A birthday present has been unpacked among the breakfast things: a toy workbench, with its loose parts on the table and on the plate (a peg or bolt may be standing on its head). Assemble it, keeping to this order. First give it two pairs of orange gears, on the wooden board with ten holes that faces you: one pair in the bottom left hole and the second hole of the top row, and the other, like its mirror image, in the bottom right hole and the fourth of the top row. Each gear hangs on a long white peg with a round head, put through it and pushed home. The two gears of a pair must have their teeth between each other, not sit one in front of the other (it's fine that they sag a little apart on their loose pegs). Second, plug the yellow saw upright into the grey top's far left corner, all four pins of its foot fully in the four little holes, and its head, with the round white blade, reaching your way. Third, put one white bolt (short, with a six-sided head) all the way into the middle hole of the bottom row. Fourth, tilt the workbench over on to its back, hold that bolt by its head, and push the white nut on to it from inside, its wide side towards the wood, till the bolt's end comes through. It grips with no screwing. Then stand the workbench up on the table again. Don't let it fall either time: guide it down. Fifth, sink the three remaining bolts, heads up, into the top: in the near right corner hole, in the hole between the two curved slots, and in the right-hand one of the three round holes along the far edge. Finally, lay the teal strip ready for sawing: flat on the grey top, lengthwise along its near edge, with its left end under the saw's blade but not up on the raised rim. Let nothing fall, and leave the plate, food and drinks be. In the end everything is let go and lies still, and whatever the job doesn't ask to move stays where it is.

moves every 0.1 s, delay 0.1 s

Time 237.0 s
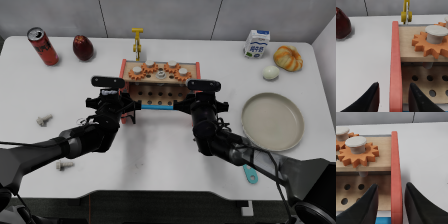C566 R521673342500558582600501498026 L467675345503562578600500496028

R504506502 L503495504
R503505501 L502496503
R501504500 L501498502
R500502500
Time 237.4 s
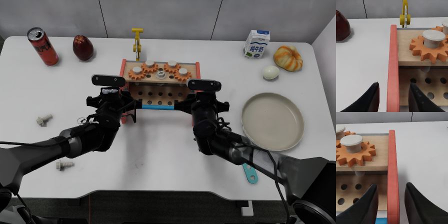C566 R522674342502559581600500498026 L468674345503561579600499496028

hold
R500501500500500500474 L500500500500499500472
R500500500500500500474 L500500500500499500472
R500500500500500500489 L500500500500499500486
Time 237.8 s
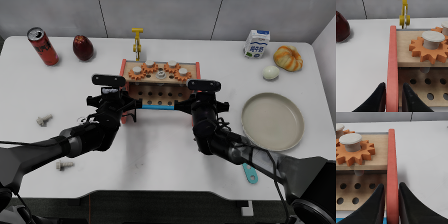C566 R522674342502559581600500498010 L468674346503561579600500496010

R499500499500500500491 L500500500500499500491
R499500499500500500491 L500500500500499500491
R499500500500500500491 L500500500500499500491
R499500497502500500491 L500500498501499500491
R499500495504500501491 L500499496503499500491
R501500492506500500491 L500499492506499499491
R501499489508500500491 L500499489508499499491
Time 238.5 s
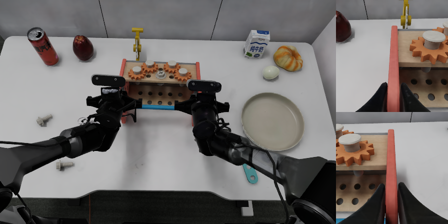C566 R523674342502556583600500498010 L468674345503559581600500497010

R500500486510500500491 L500499486510500499491
R500501484511500500491 L500500484511500499491
R500501482512500500491 L500500482512500499491
R500501481512500500491 L500501481512500499491
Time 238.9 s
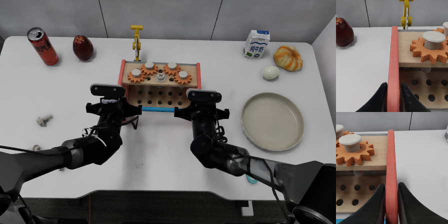C566 R522674338502546589600500498010 L468673341503549587600500497010

R500503481502500500514 L500501481512500499491
R500505480491500500500 L500501481513500499491
R500506479485499500500 L500502480513500499491
R499503479484499501491 L499503480513500499491
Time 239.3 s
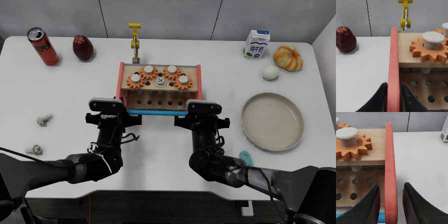C566 R523675332504550587600499496023 L468673336502537593600499498010

R496500483492498502477 L499503483511501500491
R495499486499498502482 L499503485509501500491
R499500486506500501491 L499505484498501500514
R499501483510500501491 L498508481489501500500
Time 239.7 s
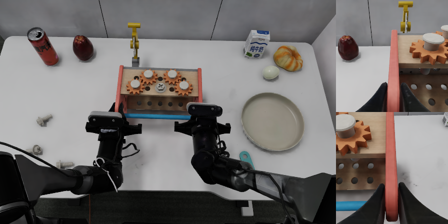C566 R522676327502554584600499498010 L468673332503527596600499497012

R499501482512500501491 L499510479481501500500
R499502483513499500491 L497510479479501501491
R499502488509499500491 L498506485485501501490
R499502490508499500491 L500505487487501501494
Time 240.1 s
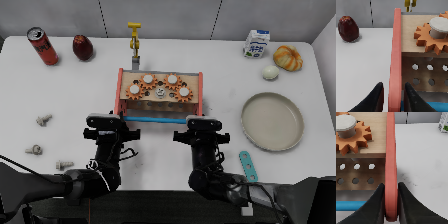C566 R522676322503543590600500497010 L467676326502546589600499498014

R499503490507499500491 L500505488488501500500
R499503490508499500491 L500505488488502500500
R499502492506499500491 L499504489490502500500
R500503492506499500491 L500503491496502500487
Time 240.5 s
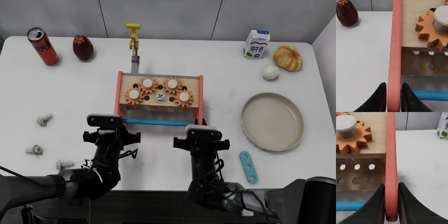C566 R522677320503537593600500497010 L467678323502556583600499498013

R500503491506499500491 L499502491501501500487
R500504490507499500491 L499502491505500499490
R499503492505499500491 L499501493504500499490
R499502495503499500491 L499500497503500499491
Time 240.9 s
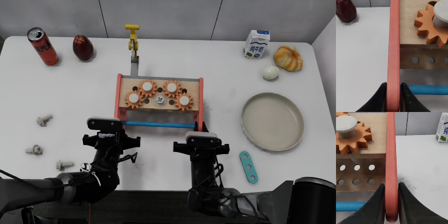C566 R522677318503531595600500497010 L467678321503555584600500497010

R499502497 L499500498
R500502497 L499500499
R499502498 L499499499
R499502498
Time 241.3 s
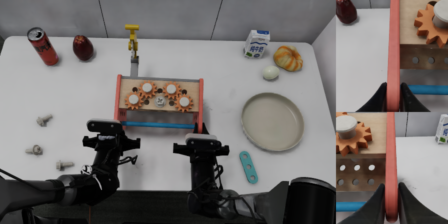C566 R522677318503531595600500497010 L467678320503554584600500497010

R499502498
R500501498
hold
hold
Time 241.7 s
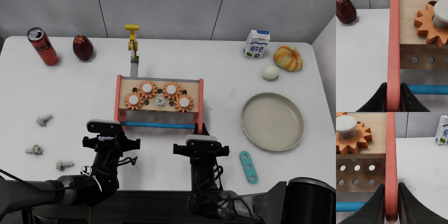C566 R522677317503530595600500497010 L467678320503554584600499496010

hold
hold
R499501499500500500508 L499499500500499500508
hold
hold
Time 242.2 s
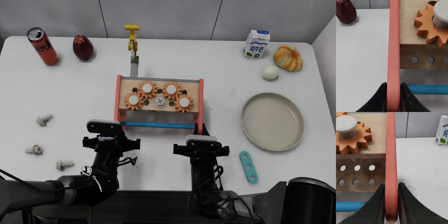C566 R522677317503529596600500497010 L467678320503554584600499496010

hold
hold
R499503494498500500500 L499502495
R499506489496501500500 L499504490500500500500
R499510482495501500500 L499509483
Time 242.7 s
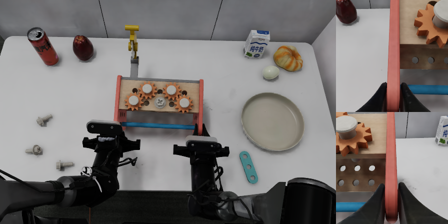C566 R522677316503529596600500497010 L467678319503553584600500497011

R499514478493501500500 L500513479
R499519474492500500500 L500518474500501499500
R499524471491500500500 L500523471
R500530469491500500500 L501529469499501500500
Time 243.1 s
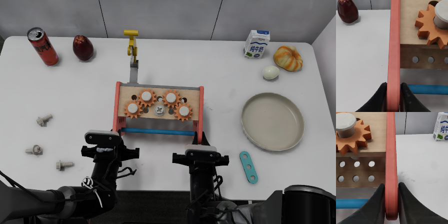C566 R521679309504531595600500496010 L467680313504549587600498497011

R499534469491500500500 L501534467499501501500
R499538470492500500500 L501538468499501501500
R499540473493501500500 L501541470
R500542481492501500500 L501543478498501501500
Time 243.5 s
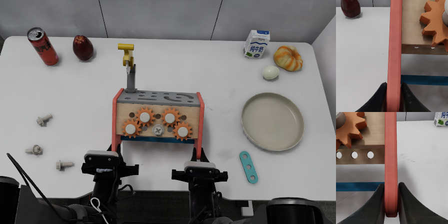C566 R521688300503535594600500497010 L466687304504546589600498497011

R499541488491501500500 L500543485
R498538503492500500500 L500540500497501501500
R498532515494500501500 L500536511496501501500
R498522517496500501500 L500526511496501501500
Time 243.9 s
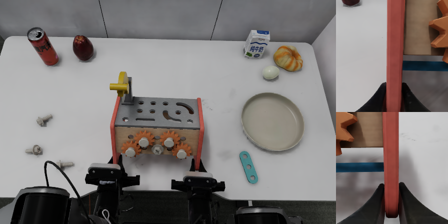C566 R521699298502540591600500498010 L466698303503545589600498497011

R498517518 L501521513496501501500
R498514519 L501519513496501501500
R498513519 L501518513496501501500
R498511517 L501517511496501500500
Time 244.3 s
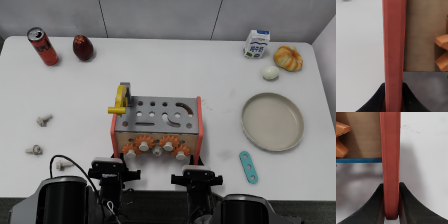C566 R521704303501542591600500499010 L466703307503547588600499497010

R498509514 L501516509496500500500
R498508512 L501515507496500500500
R498506511 L501513506497500501500
R498506510 L501513504497500500500
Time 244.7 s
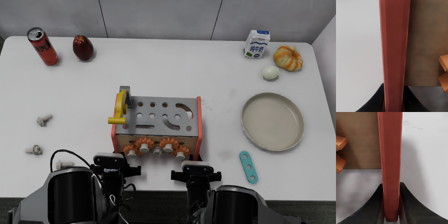C566 R521707305502543590600500498010 L466706310503548587600499497010

R498506510499501500500 L501513504
R498504509 L501512503
R498503508 L501510502
R498501507 L501509500
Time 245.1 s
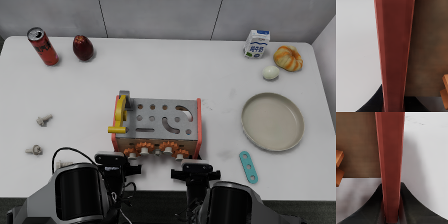C566 R521709306502544590600500498010 L466708311503549587600499497010

R499500506 L501508500
R498500506 L501508500
R498500506 L501507500
R499500506 L501507500
